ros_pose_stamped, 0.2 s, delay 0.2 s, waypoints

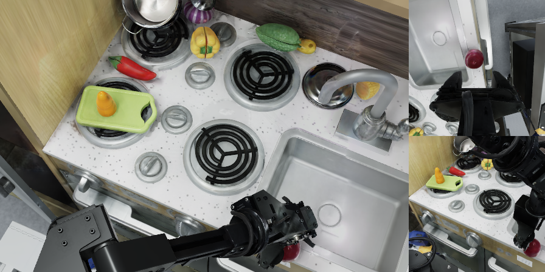R 209 -145 73, 11 1 -99, -98 14 -11, 50. Camera -5 -132 850, 37 19 -91, 45 -89 0
pose: {position: {x: 0.2093, y: -0.1453, z: 0.0732}, orientation: {x: -0.656, y: 0.753, z: -0.035, w: 0.045}}
gripper: {position: 0.0505}

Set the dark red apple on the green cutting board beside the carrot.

pose: {position: {x: 0.2079, y: -0.1576, z: 0.0720}, orientation: {x: -0.652, y: 0.755, z: -0.039, w: 0.048}}
gripper: {position: 0.0506}
